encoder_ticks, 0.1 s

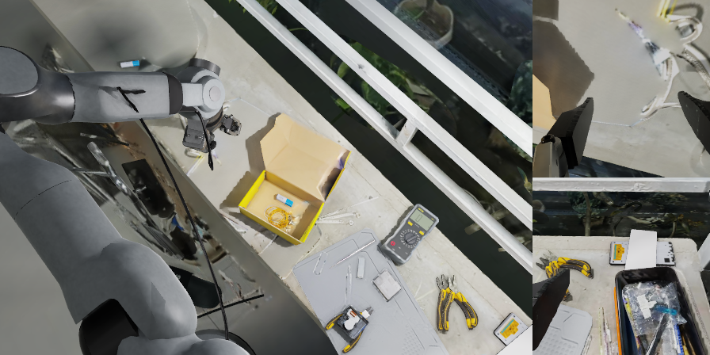R joints -89 40 23 137 56 -30 35, 426 -211 201, 82 12 -56, 14 -99 0, 100. L joints 46 13 22 -104 39 -23 38, 311 587 109, 20 20 -96, -64 77 2, 68. Camera 100 84 1146, 21 30 -93, 82 -57 0
1040,2502,2311,3609,2689,1702,2443,100,2570,2191,2303,870,2488,1785,2479,68

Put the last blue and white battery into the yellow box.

1040,2502,2311,3609,2689,1702,2443,100,2577,2210,2335,901,2495,1802,2430,68
